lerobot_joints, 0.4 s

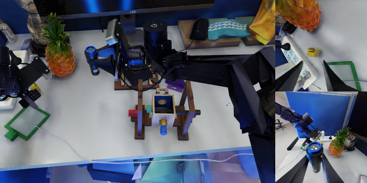R joints 16 132 95 29 -58 -8, 530 -4 181, 27 96 -9, 96 -27 -1, 31. L joints -10 128 102 -26 -2 56, 572 220 66, 58 -7 -81, -74 -47 -48, 52. Camera 71 -12 607, 59 -15 -80, -25 -97 0
{"right_j1.pos": 15.6, "right_j2.pos": 131.8, "right_j3.pos": 94.8, "right_j4.pos": 29.2, "right_j5.pos": -58.5, "right_j6.pos": -8.5, "right_grip.pos": 35, "left_j1.pos": -10.4, "left_j2.pos": 127.5, "left_j3.pos": 101.9, "left_j4.pos": -25.7, "left_j5.pos": -2.0, "left_j6.pos": 55.7, "left_grip.pos": 59}

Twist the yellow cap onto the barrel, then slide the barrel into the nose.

{"right_j1.pos": 15.6, "right_j2.pos": 131.8, "right_j3.pos": 94.8, "right_j4.pos": 29.2, "right_j5.pos": -58.5, "right_j6.pos": -8.5, "right_grip.pos": 0, "left_j1.pos": -9.7, "left_j2.pos": 132.1, "left_j3.pos": 108.7, "left_j4.pos": -30.3, "left_j5.pos": -0.7, "left_j6.pos": 60.2, "left_grip.pos": 61}
